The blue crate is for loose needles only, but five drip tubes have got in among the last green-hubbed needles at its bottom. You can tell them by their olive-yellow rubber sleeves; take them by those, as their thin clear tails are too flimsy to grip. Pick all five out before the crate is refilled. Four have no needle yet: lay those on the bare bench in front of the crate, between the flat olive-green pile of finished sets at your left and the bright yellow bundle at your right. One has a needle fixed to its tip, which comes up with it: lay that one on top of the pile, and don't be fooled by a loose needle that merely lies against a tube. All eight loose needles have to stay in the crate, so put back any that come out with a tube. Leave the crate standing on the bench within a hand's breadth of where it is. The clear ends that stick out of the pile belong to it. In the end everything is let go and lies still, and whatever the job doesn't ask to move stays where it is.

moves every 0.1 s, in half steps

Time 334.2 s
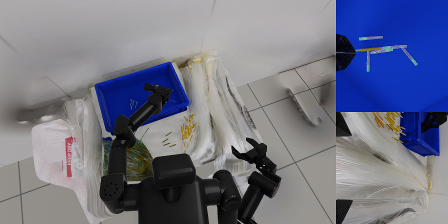C567 R605788324461555574589502545103e580769210 L500809406518594529537467587000e447737314

L500492502
hold
hold
L500486500500500500527
L500476500500500500527
L500468502500500498522
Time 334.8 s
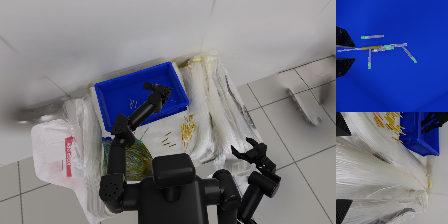C567 R605788324461555574589502545103e580769210 L501806406518594528537467587022e446736314

L498468502500500498508
L498468502
L500470502
L500482502
L500492502
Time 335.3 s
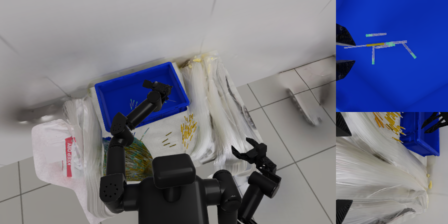C567 R605788324461555574589502545103e580769210 L500800406519594529537466587026e444734315

hold
hold
L490498501e496498500
L463492506500498502500e478496500
L426484514500494504500e456492499
L389474518502492504500e432486496
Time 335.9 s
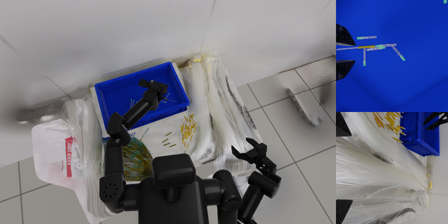C567 R605788324461555574589502545103e580769210 L491798407517594529535467588026e437733314

L357466516502490504500e409482490
L328458511501488506500e394478480
L307450500501486508500e383472469
L296442487503484508500e376466456
L290434472503484510500e376462442
